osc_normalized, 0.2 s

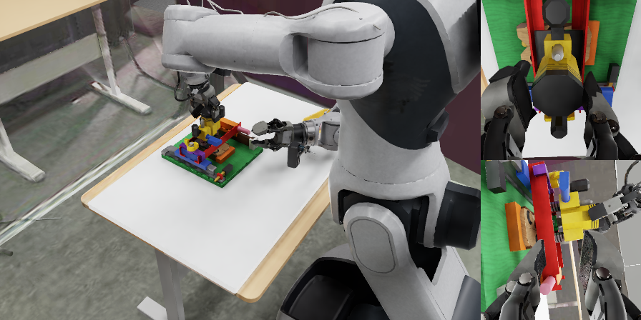R 337 -49 98, 71 70 4, 9 -14 99, 33. L 465 -3 149, -1 -25 -97, -100 2 1, 45. Camera -219 846 883, 43 -64 -64, -83 -56 0

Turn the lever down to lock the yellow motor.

[-0.014, -0.019, -0.002, 0.000, 0.000, 0.000, 0.43, -0.003, -0.009, 0.001, 0.000, 0.000, 0.000, 1.00]
